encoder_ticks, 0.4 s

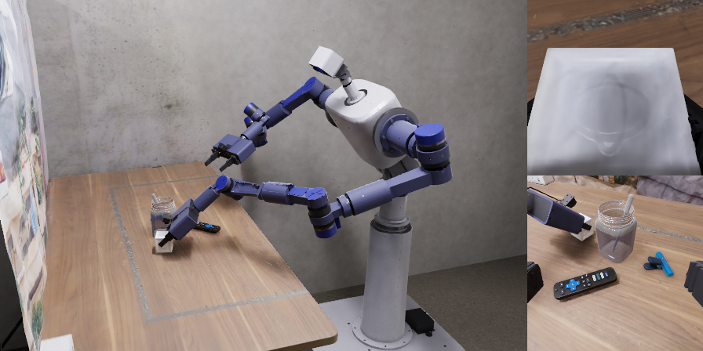R joints -16 52 51 -134 26 74 38, 624 -191 205, 81 39 -44, 43 -90 0, 82. L joints -17 96 -2 -49 -35 51 -59, 858 37 43, 70 -18 -69, -24 -97 1, 54. Base. Head 0 55. Camera 1036 1708 871, -28 -90 -34, -95 30 0
1860,2636,2627,524,2348,2890,2484,82,1859,3144,2025,1488,1646,2626,1373,54,0,0,2048,2048,2674

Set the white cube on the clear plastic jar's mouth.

1860,2636,2627,524,2348,2890,2484,82,1837,3074,1994,1339,1737,2634,1325,12,0,0,2048,2048,2673
